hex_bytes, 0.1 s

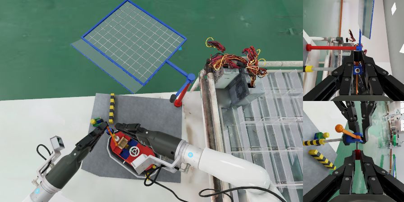R -92 654 139, -84 39 38, -24 -90 37, 9. L -146 658 143, 62 -1 78, -3 -100 0, 12. Camera 918, 4 94 34, 100 -4 0

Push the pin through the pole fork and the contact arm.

81180180C800800800FFF800800800800800800FFF
